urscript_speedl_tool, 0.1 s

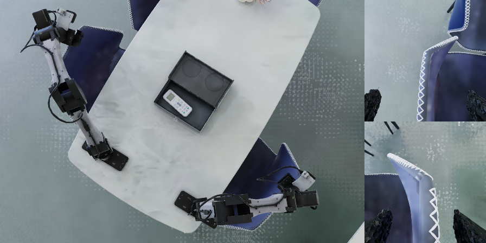R 454 1770 49, 30 85 44, 73 9 -67, 65. L -458 1700 662, 25 86 44, 92 -7 -38, 93. Camera 1835, 0 99 17, 100 0 0

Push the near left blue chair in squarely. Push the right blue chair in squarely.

speedl(in_tool([-0.005, -0.001, 0.004, 0.01, 0.01, -0.03]), a=5) # right
rq_move(76) # right
speedl(in_tool([0.004, -0.005, -0.003, 0.00, 0.00, 0.00]), a=5) # left
rq_move(1) # left
